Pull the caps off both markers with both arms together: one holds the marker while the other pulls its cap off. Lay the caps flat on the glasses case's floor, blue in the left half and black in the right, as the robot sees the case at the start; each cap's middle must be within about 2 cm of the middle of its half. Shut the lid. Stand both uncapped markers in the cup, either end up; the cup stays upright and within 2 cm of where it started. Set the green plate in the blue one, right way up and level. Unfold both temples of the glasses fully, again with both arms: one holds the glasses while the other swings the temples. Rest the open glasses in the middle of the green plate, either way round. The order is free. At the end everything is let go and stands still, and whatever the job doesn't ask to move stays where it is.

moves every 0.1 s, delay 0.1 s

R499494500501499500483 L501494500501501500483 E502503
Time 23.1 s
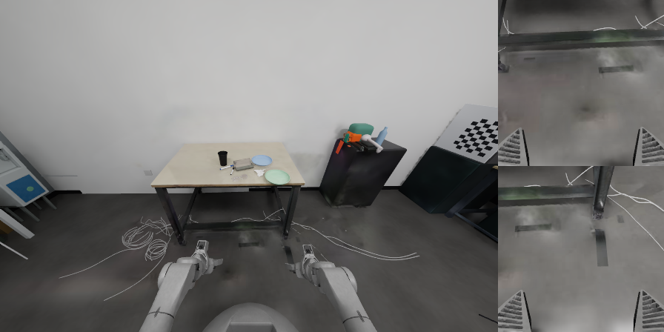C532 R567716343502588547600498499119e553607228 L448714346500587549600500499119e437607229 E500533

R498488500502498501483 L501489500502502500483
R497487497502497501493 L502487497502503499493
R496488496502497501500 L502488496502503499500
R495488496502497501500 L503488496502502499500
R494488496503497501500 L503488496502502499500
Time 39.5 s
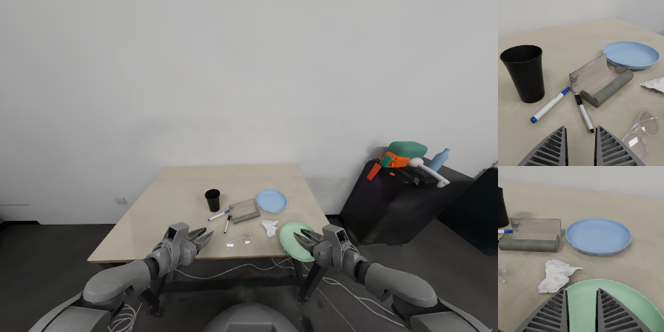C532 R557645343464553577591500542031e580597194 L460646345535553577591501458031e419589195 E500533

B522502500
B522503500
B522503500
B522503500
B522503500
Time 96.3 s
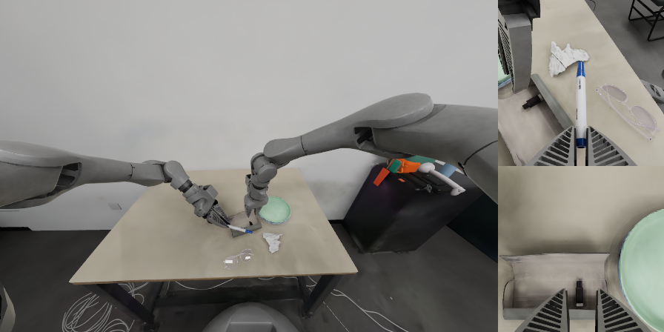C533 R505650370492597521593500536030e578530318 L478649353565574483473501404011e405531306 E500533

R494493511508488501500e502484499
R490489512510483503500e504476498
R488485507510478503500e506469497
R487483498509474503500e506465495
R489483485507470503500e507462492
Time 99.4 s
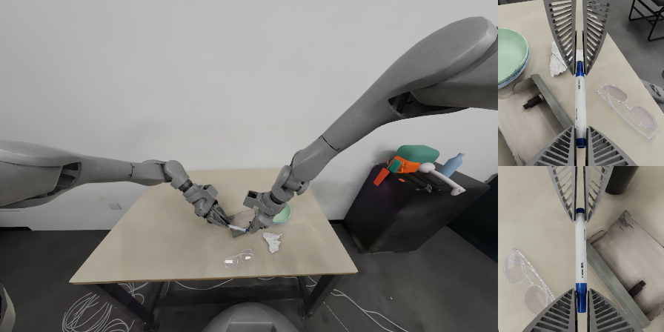C533 R502649346463593510526500597012e582505313 L478649354564575483474501404011e405531306 E500533

R501502499500500500489
R500501499500500500489
R500501499500500500489
R503501498 L497500501
R506500498 L494500502
R506500499 L495501502
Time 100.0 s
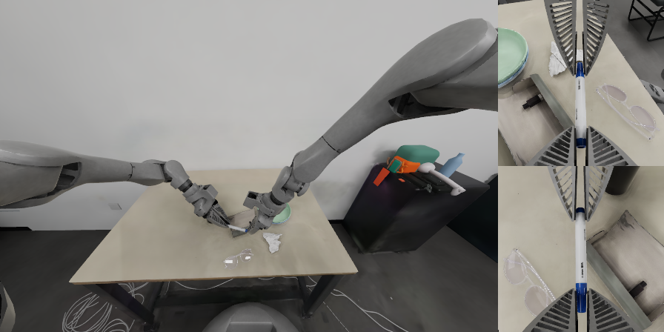C533 R501649346463592510526500597011e583505313 L478649353564574483473501404011e405531306 E500533

R509501498 L495501503
R507499499 L494501503
R505498500 L495500502
R504497502 L496501500
R504497502 L496501500e504499503
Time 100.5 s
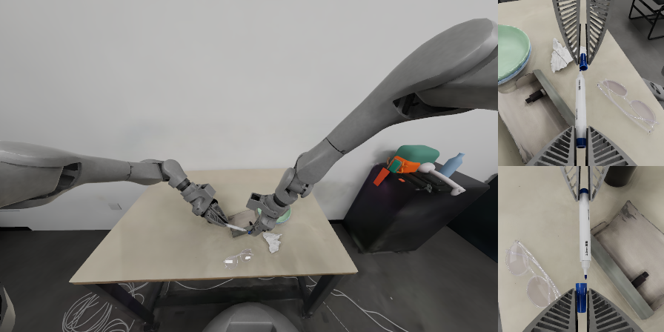C533 R505651344464593509526501597011e584505313 L475649355564575483474501404011e405531306 E500533

R504497502 L496501500e504499503
R502497502 L498498504
R500497502 L499498504
R500497502e506502499 L498499502
R500497503e506503499 L497499501
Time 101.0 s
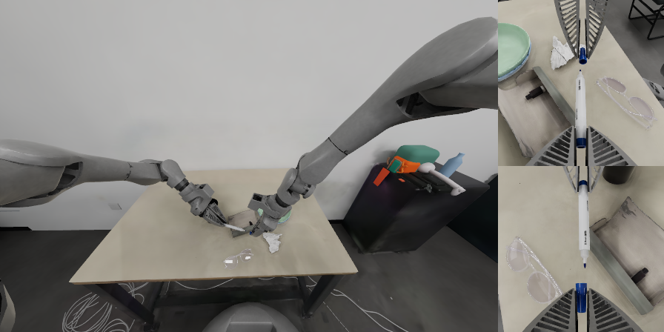C533 R507651344464593509526500597011e586505312 L473649355564575483474501404011e406531307 E500533

R497497502 L497499500
R497498501 L498499500
R497498501 L497499501
R498499501 L497499501
L498499501
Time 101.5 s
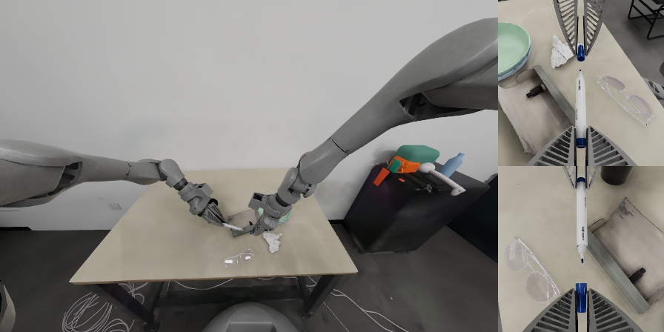C533 R507650345464593510526500597011e587506312 L472649355564575483473501404011e406531307 E500533

L497499500
L497499500
L497500500e504498503
L497500501e505498504
L499497505
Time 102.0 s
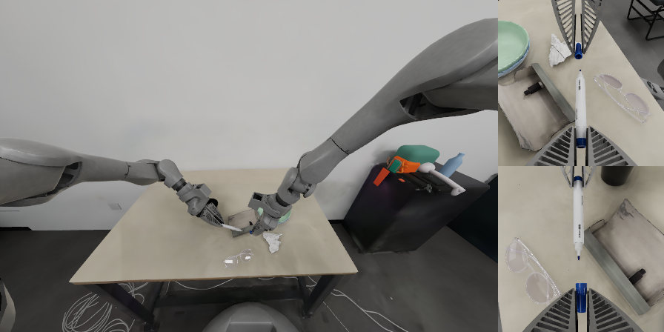C533 R506650345463593510526500597011e587506312 L471649355564575482474500404011e406531307 E500533

L500498503
hold
hold
hold
hold
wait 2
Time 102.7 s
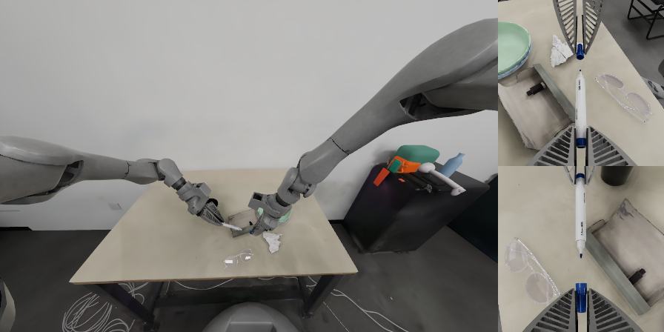C533 R506650345463593510526500597011e587506312 L471648355564575483473501404011e407530307 E500533

L499500501501501500490e500501500
L499499501502502500490e499500500
L500499501504504501490e498499499
L501499501507506501490e497497498
L502497502509509501490e496496497
L501495503511511502490e495495496
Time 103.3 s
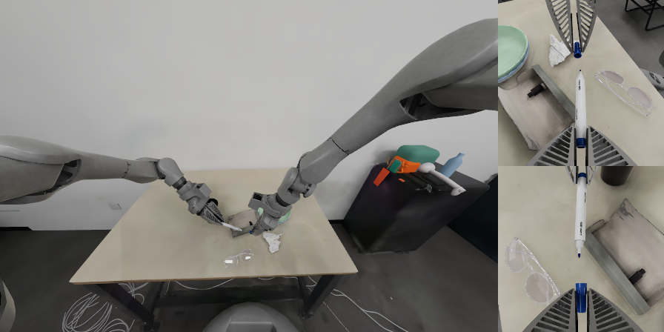C533 R506650345463593510526500597011e587506312 L470648356562577484467507406011e406529307 E500533

L503493504512512502490e494493495
L503491505514513502490e494492495
L503489507516515501490e493491494
L504487508517516501490e493492493
L504486508517517502490e492491492
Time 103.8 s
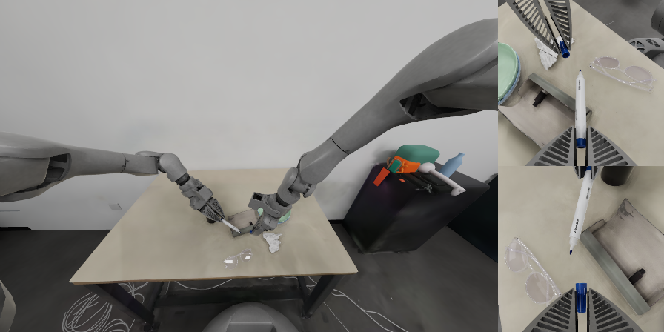C533 R506650345463593510526500597011e587506312 L471645359556582490445527421011e403525304 E500533

L503484507518519503490e491490492
L503482508519520503490e491490491
L503481509520520503490e491489490
L501480509520520504490e490489489
L499478509519521504490e490490489
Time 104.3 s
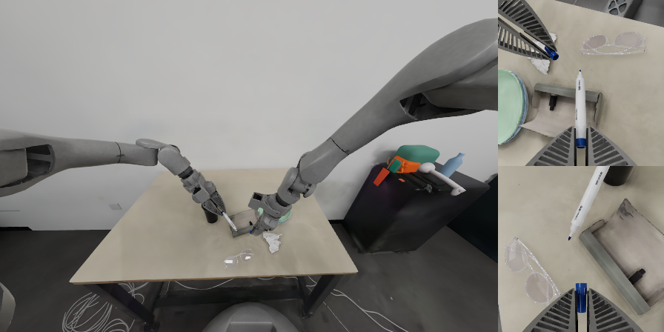C533 R506650345463593510526500597011e587506312 L473637363549587501421544457011e398521300 E500533

L497479509519521505490e491491489
L495480508519520506490e491491488
L493479510518520507490e491490487
L490479511517519508490e492491488
L488480511517518509490e492492488
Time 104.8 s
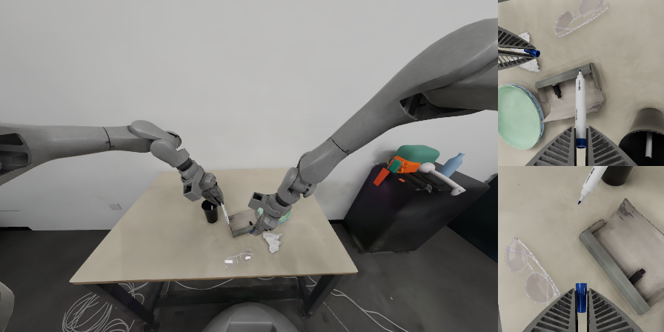C533 R506650345463593510526500597011e587506312 L470627368541590514409541504011e394516294 E500533

L486480512516516509490e492493487
L484479513515515509490e493493488
L483481513513513509490e494494489
L482481514512511509490e495495490
L482482513511510509490e495495491
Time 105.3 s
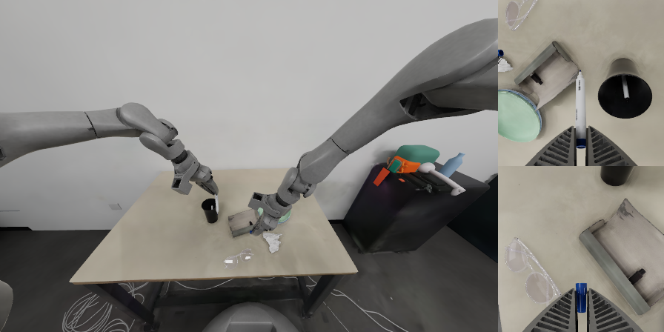C533 R506650345463593510526500597011e587506312 L462618375532590529410521538011e391513289 E500533

L483483512510509509490e496496492
L486485511508507508490e497497493
L488488509506505506490e497498495
L490491507505503504490e497498495
L493494505503502503490e498498496
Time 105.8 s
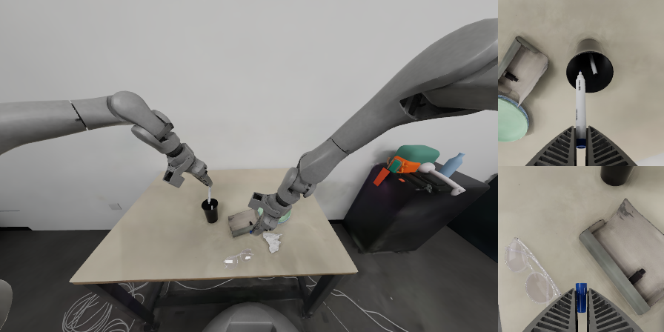C533 R506650345463593510526500597011e587506312 L456611380525589538414503551011e389511286 E500533

L496496503e499499499
L498498502
hold
hold
hold
hold
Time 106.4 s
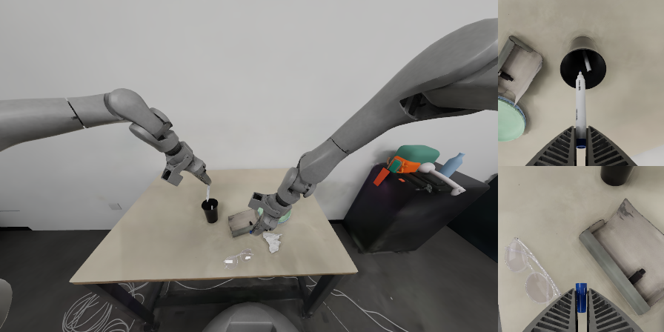C533 R506650345463593510526500597011e587506312 L454609381524589539414500552011e389511285 E500533

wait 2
R497499504501502500490e499501501
R491499516502506501490e496505503
R484499528503512501490e493511506
R480500539505517501490e489517509
R478501542504521501490e486521510
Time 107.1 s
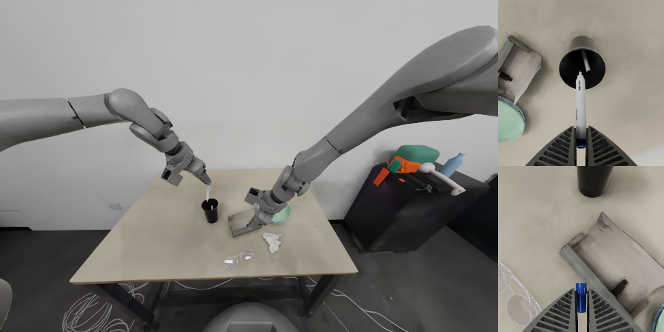C533 R501649354464591519538496592011e585509314 L454609381524589539414500552011e389511285 E500533

R480502540503524501490e483525510
R483503533501525500490e482527510
R487505521497526499490e481529509
R489507508494526498490e480530507
R492509495491524497490e481530506
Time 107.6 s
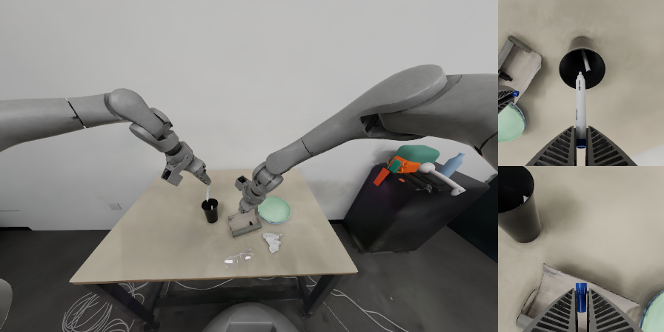C533 R492647373477591535575494566011e577521318 L454609381524589539414500552011e389511285 E500533

R493509484489521497490e482528504
R494509477488518498490e485524502
R494507474489514498490e487520501
R495505477491509498490e490515500
R496504483494505499490e493510500
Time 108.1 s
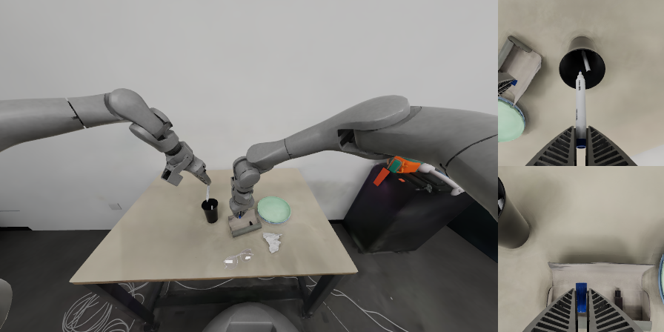C533 R489649366491597524592499538011e569533320 L454609381524589539414500552011e389511285 E500533

R498503491497502500490e497504500
R498501496
R499500498
R499500498
R499500498
R499500498
hold
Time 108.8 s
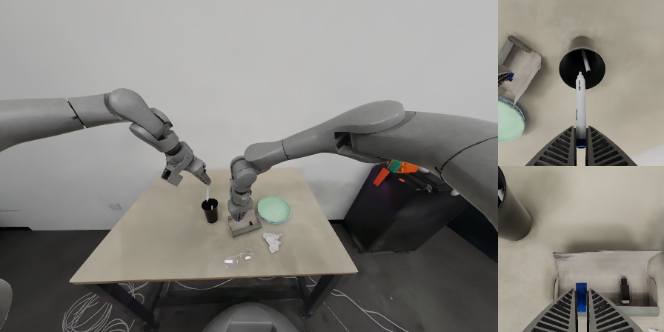C533 R488650363492597521593500536011e568535320 L454609381524589539414500552011e389511285 E500533

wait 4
L499506500
L498512501
L500510501
R500504501 L501510500
R500507501e495497500 L501513500
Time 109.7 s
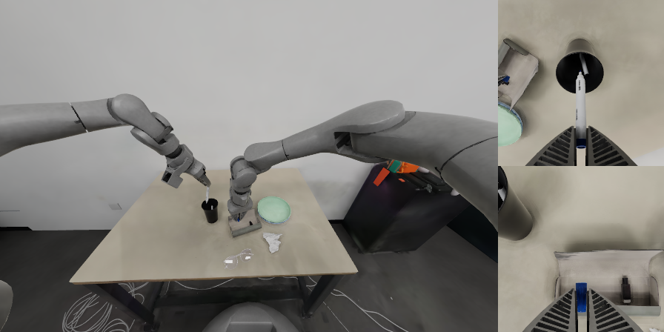C533 R488650363492597521593501536011e568534320 L453613381523589539415499552011e389512285 E500533

R501507500e495496501 L502511500
R499504502 L502511500
R499505503 L502513500
R500506502 L502510499
R501508501 L502510499
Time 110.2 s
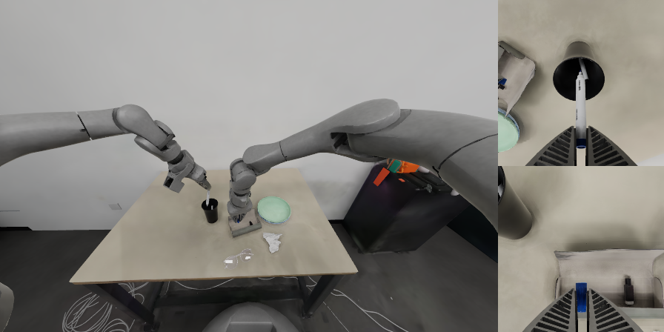C533 R487652362492598520593501536011e566534320 L453618381523589539415499552011e388514286 E500533

R501510501 L502513500
R501508501 L502511500
R501509501 L502510500
R501510501 L502513500
R501508500 L502510500
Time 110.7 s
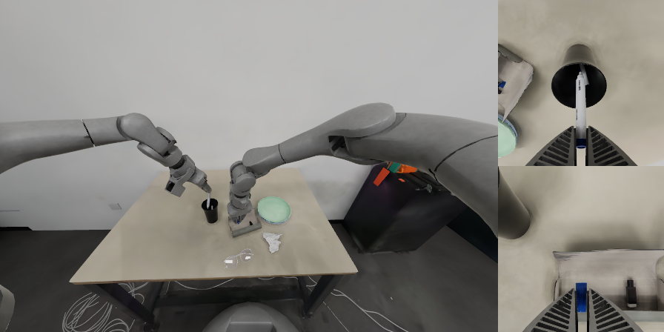C533 R487655363492598521593501536011e565536320 L453623381523589539414499552011e388516287 E500533

R500508500 L502511500
R501510501 L502513500
R501509501 L502510499
R501509501 L503510500
R501510500 L503513501
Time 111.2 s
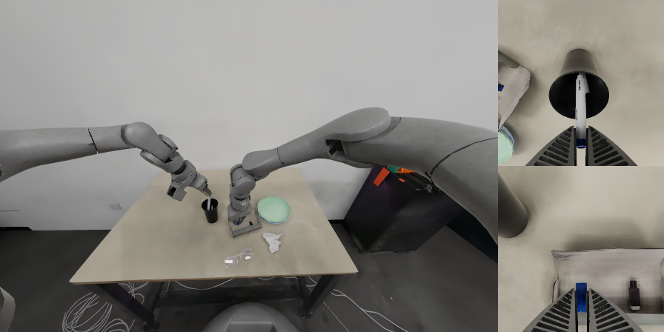C533 R487658363492598521593501536011e565538320 L453629381523589539414499552011e389518288 E500533

R501509500 L502511500
R501509500 L502511500
R501510500 L502513500e502500503
R501508500 L502510500e502499503
R501508500 L503503505
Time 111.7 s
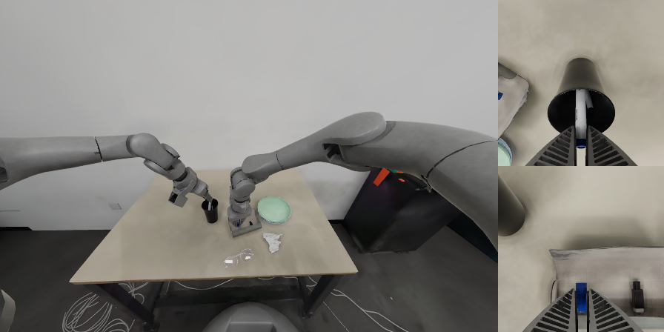C533 R487661363492598520593501536011e564540319 L453636380523589538415500552011e389520289 E500533

R501510501 L502508504
R501509500 L502509501
R501509499 L502511500
R502510499 L502513501
R502508500 L502510500
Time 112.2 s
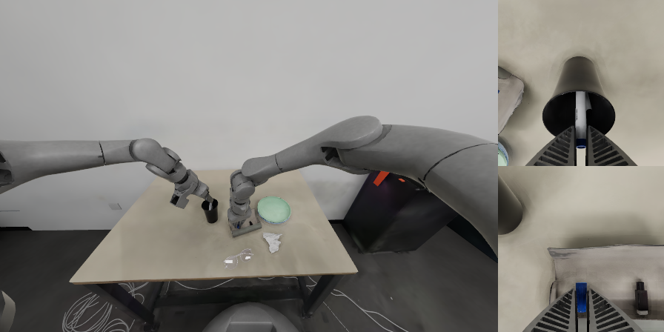C533 R487664363492598520593501536011e564541319 L453640381523589539415499552011e390521290 E500533

R502507499 L502509500
R502507499 L502511500
R502507498 L502510500
R501507498 L502506500
R501505499500500499514 L502502500500500499514
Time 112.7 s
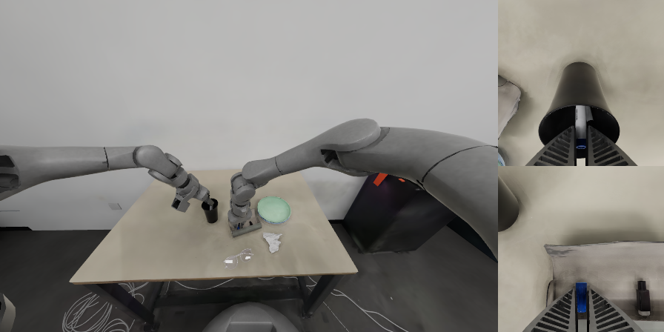C533 R487666362492597521593501536011e564542319 L453644381523589539414500552011e390523291 E500533

R501504499500500499507 L502501500500500499510
R502503499500500500506 L501501501500499499508
R502503498
R502503500
R502503501
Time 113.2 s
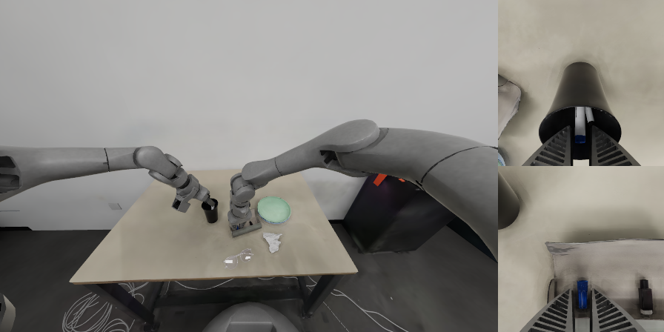C533 R487666362492598520593501536018e563543319 L453645381524589539414500552019e390523291 E500533

R501497501 L501494500
R500490502 L501488500
R499485503 L499485501
R497482503 L498483501
R497481503 L498483501
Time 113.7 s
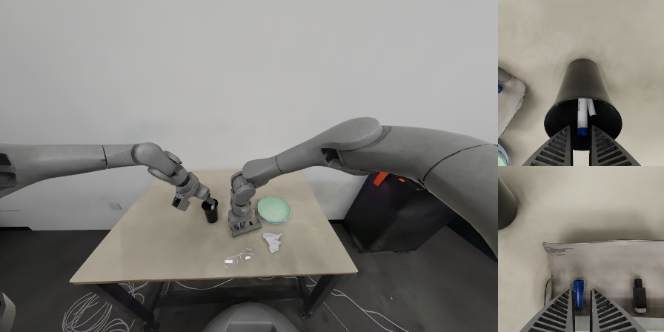C533 R488664362492598521593500536018e564541319 L454641381524589539414501551019e390522290 E500533

R497482503 L498483501
R497482503 L499483501501500501507
R497481503 L499483501501500501507
R497481503 L499484501
R497486503 L498490501
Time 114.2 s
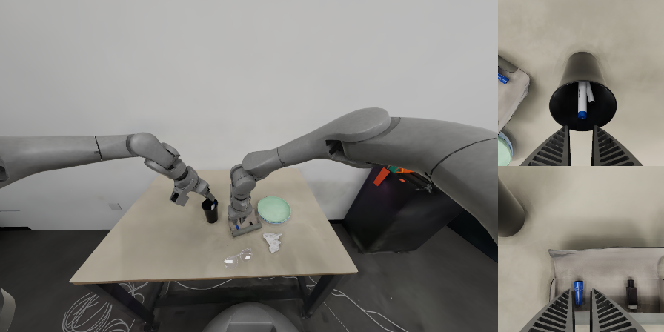C533 R488657363492598521593500536018e565537320 L454634381524589540414500551025e389519289 E500533

R497490502 L498495501
R497492501 L499498500
R497492501 L499498500
R497492500 L499498500
R497492501 L499498500e501494500
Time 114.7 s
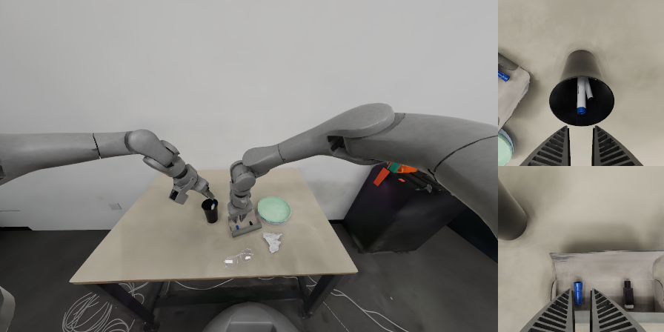C533 R488655364492598521593500536018e565535320 L454632381524589540414500551025e389518288 E500533

R497493501 Le501494501
R497493501 L502495504
R497493501 L503499501
R496493501 L502502499
R497493500 L501502499
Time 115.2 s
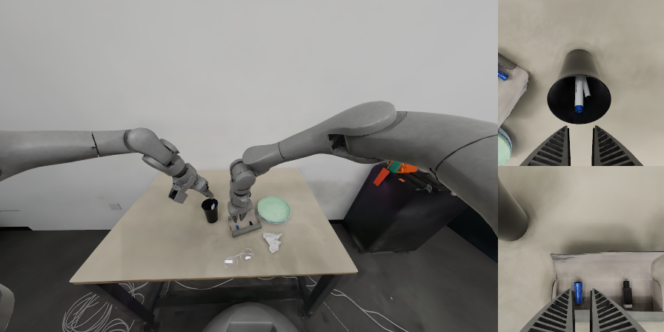C533 R488653364492598521593500536018e565535320 L453631382523589540414500551025e389517288 E500533

R497493501
R497493501
R497493501
R497493501
R497494500
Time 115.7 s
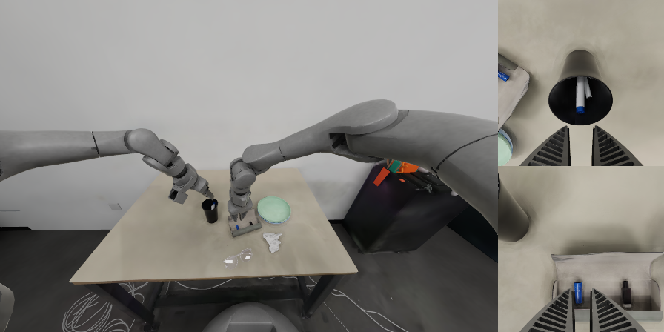C533 R488652364492598521593500535018e565534320 L454632381524589540414500551025e389517289 E500533

R497495500
R497495501
R496495501
R496495501
R498497501
R499498500
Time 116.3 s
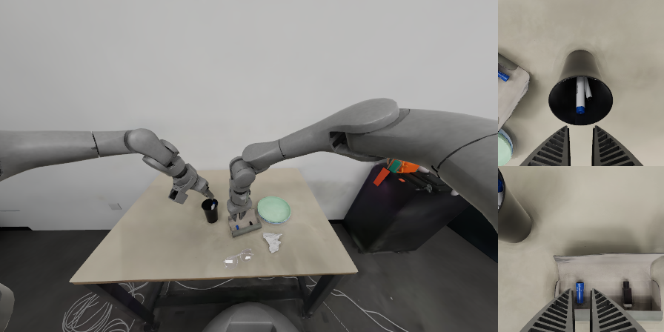C533 R487651364492598521593500536018e565534320 L454632381524589540414500551025e389517289 E500533

hold
hold
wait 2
R501500506
R502501512501500500500
R501501510
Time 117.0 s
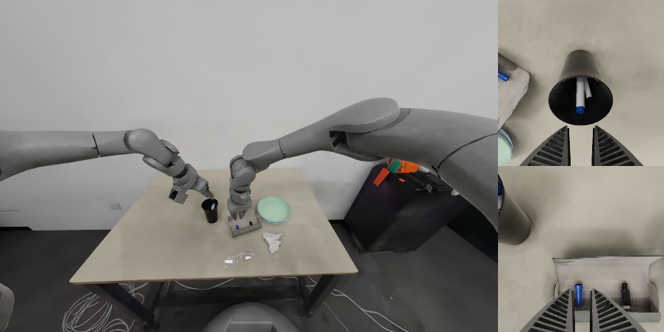C533 R487650366492597521594500535018e565533320 L454632381524589540414500551025e389517289 E500533

R502503509
R503504511501500500500
R503505508
R503505508501499500500
R504506511
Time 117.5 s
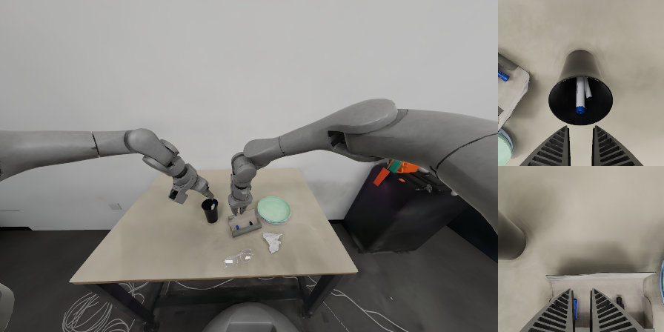C533 R487649371491597523594501535018e565534320 L454632381524589540414500551025e389517289 E500533

R505506508
R506506508501500500500
R506506510
R506506509
R506507509501500499495
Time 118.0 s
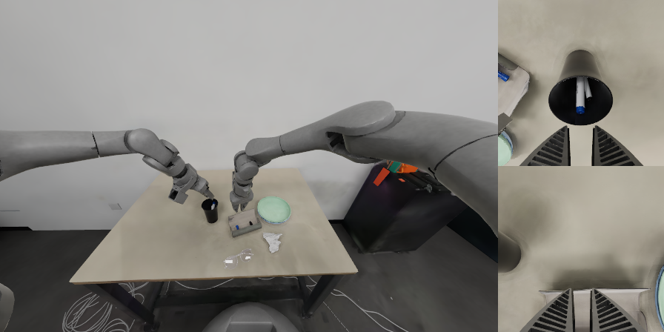C533 R488649377490596525594501535018e564535320 L454632381524589540414500551025e389517289 E500533

R505507510501499499495
R505507507
R504509507
R503512509
R503511506
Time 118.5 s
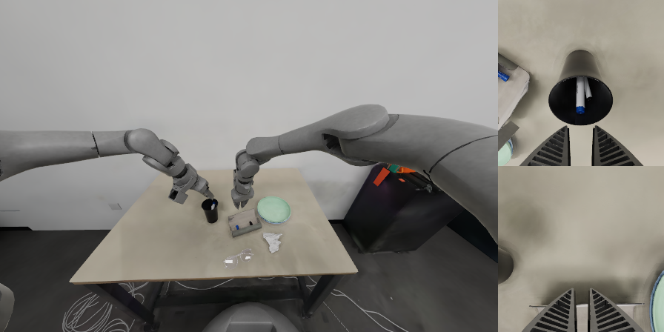C533 R489650382489596526594501535013e562537320 L454632381524589540414500551025e389517289 E500533

R502514503
R502518503
R502516500
R502516498
R503518498
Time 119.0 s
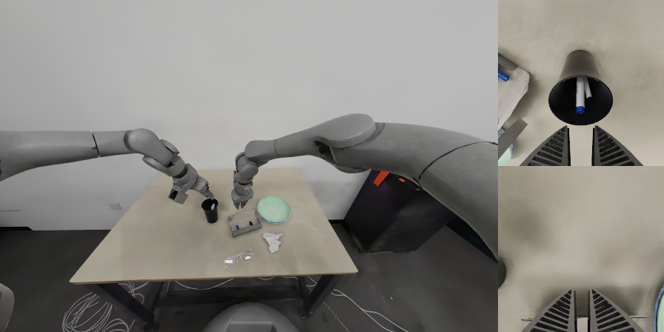C533 R488655385489596526594501535013e559540319 L454632381524589540414500551025e389517289 E500533

R504516497
R505509493
R506502491
R508499491499500499500
R507496493
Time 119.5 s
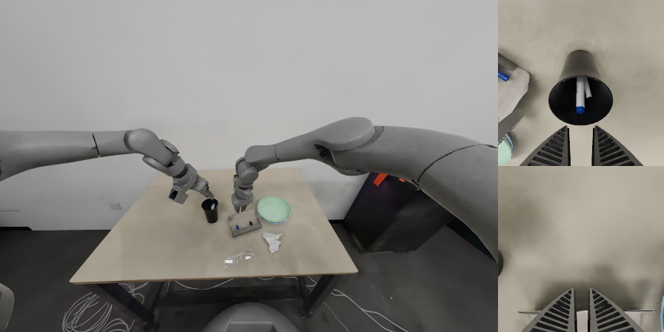C533 R489658381490596525593501536013e560542319 L454632381524589540414500551025e389517289 E500533

R507496492499501499500
R506495492
R505495492
R504495492499500500500
R504497492
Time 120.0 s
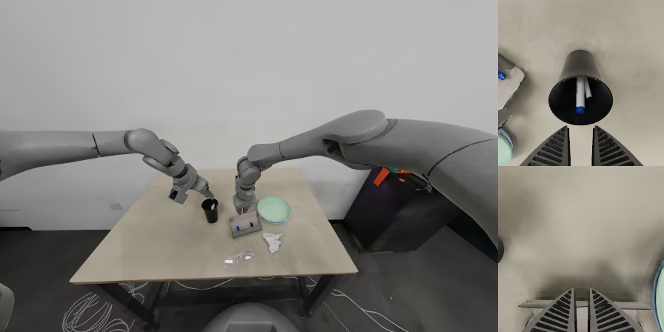C533 R492656377491597523594500535013e564538319 L454632381524589540414500551025e389517289 E500533

R505498491
R505499490499500499500
R505500491
R505502490
R505504490499501500500
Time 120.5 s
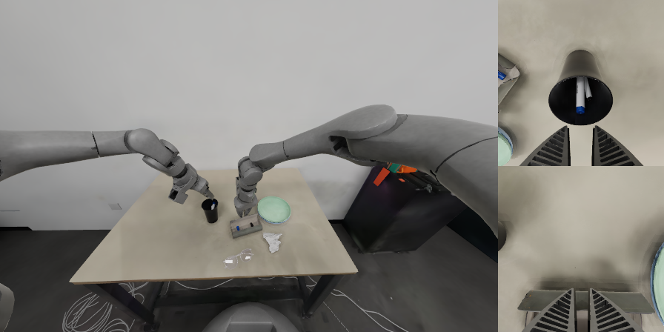C533 R493655371492597521593500536013e567536320 L454632381524589540414500551025e389517289 E500533

R506506491
R507507492499500499500
R508509491
R508509491499500499500
R507509495
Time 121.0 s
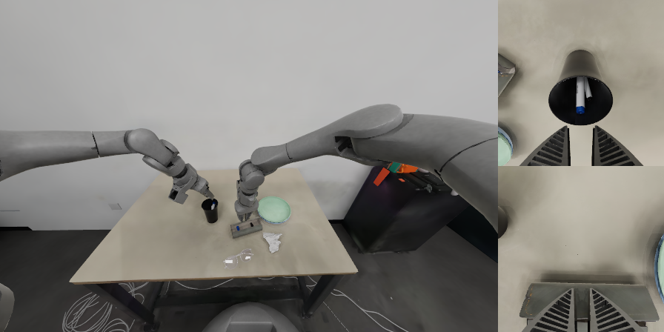C533 R495657367491598520593501536013e570536319 L454632381524589540414500551025e389517289 E500533

R505510498
R504511498
R504511498
R503509499
R503507499
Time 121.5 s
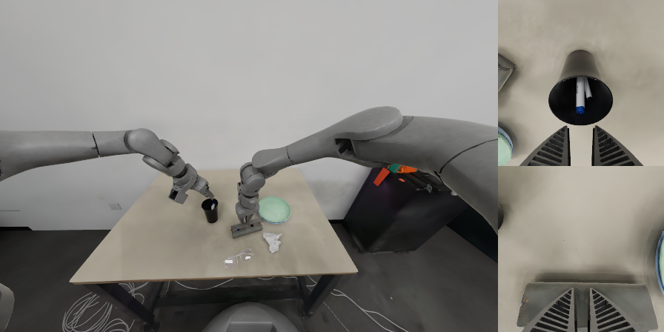C533 R495659366492598519594501535013e570537319 L454632381524589540414500551025e389517289 E500533

R503499499
R503493499
R503488501
R502486501
R501490501
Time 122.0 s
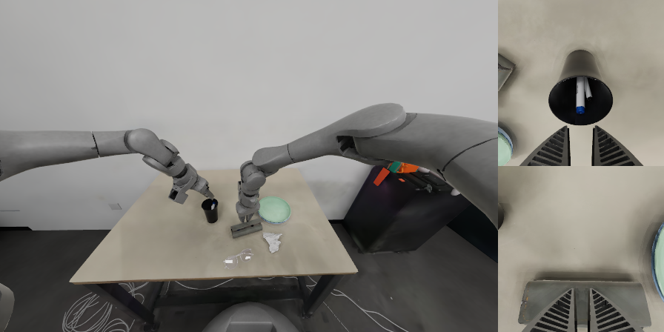C533 R496656365492598519594500535013e571535319 L454632381524589540414500551025e389517289 E500533

R501490500500500500487
R501488498500500499487
R500485499
R500485499
R501490500
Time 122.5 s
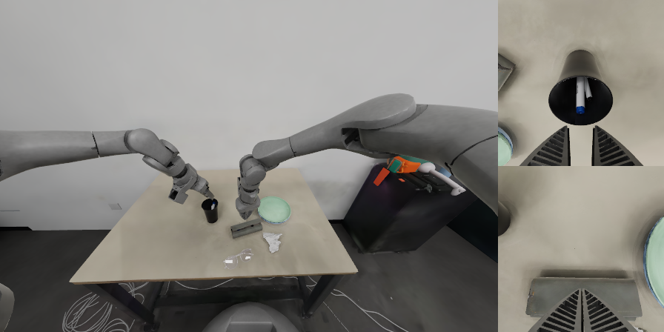C533 R496650365493598519594500535000e572531319 L454632381524589540414500551025e389517289 E500533

R501496501
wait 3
R501506498
R501511497
R502513497
R503516495
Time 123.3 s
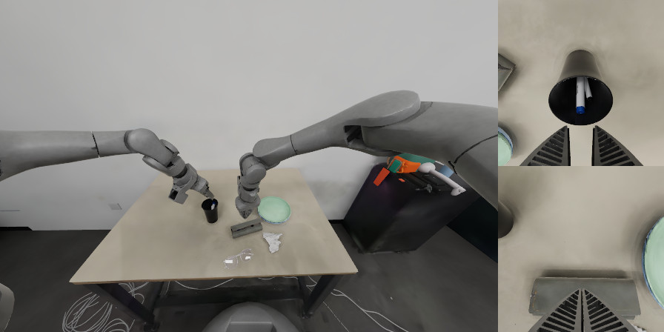C533 R496649365493598520594500535000e572531319 L454632381524589540414500551025e389517289 E500533

R504519494
R504517495
R504515495
R503514495
R503513495
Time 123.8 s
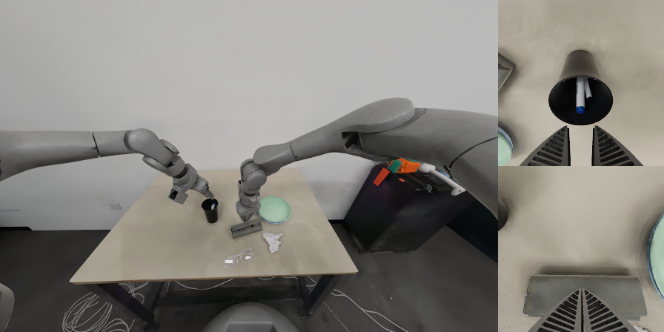C533 R497654363493598520594500535000e573533319 L454632381524589540414500551025e389517289 E500533

R503511495
R504510495
R504510496
R504510496
R504510496
